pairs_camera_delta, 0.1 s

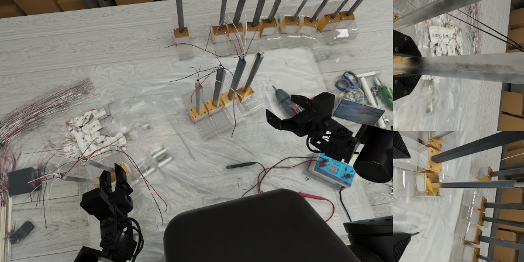R 284 -102 751, -41 -54 73, 87 -47 14, 103. L -274 127 686, -35 -58 73, 91 -40 12, 26. Camera 838, 0 -28 -96

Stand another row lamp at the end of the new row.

R: position x=+0 y=+0 z=+0 | L: position x=+9 y=-8 z=+2 rotation rx=-0.1 ry=+0.1 rz=+0.3 grip=-26
